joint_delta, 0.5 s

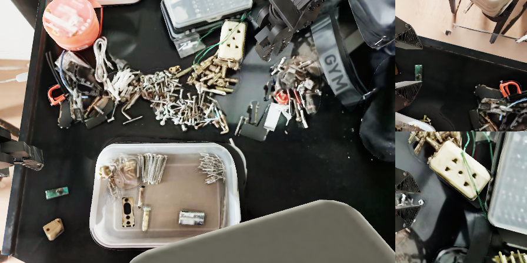R joints -87 -37 100 -73 -137 67 -45, 467 -198 47, 0 0 -100, 34 -94 0, 19. L joints -79 79 -89 -119 159 47 75, 308 302 113, 0 0 -100, 3 -100 0, 49. Camera 142 21 802, 24 -5 -97, -19 -98 0

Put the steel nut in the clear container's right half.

R522511499515536489529501 L500500500500500500500501
